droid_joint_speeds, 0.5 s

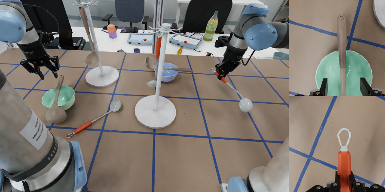R joints 80 -73 103 -123 -89 -34, 590 -333 135, 3 1 -100, 42 -91 0, 15. L joints -59 -91 -116 -60 89 14, 472 495 174, 3 1 -100, 28 -96 0, 52. Camera -35 30 598, 70 4 -71, 7 -100 2

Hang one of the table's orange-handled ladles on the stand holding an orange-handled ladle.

[0.13, -0.81, 0.76, -0.65, 0.32, 0.27, 1.00, 0.00, 0.00, 0.00, 0.00, 0.00, 0.00, 0.41]
